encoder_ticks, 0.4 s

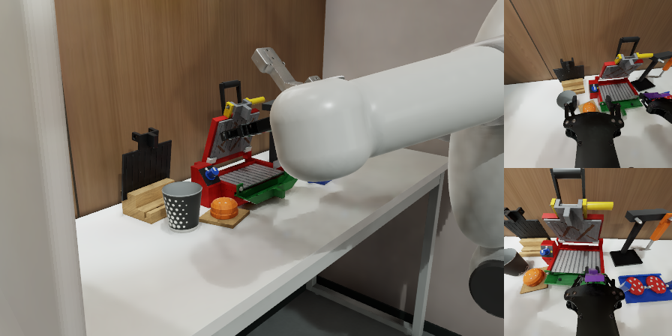R joints 43 24 -68 -104 71 18 -70, 546 -23 127, 92 7 -39, 8 -100 0, 16. L joints -70 67 86 -129 -92 7 53, 508 191 211, 92 -11 -37, -12 -99 -1, 70. Camera -152 909 467, 62 -71 -32, -75 -66 0
2539,2323,1274,865,2852,2251,1251,16,1252,2815,3021,577,998,2123,2654,70

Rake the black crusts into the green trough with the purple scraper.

2539,2323,1274,865,2852,2251,1251,0,1087,2839,3203,575,957,2054,2655,70
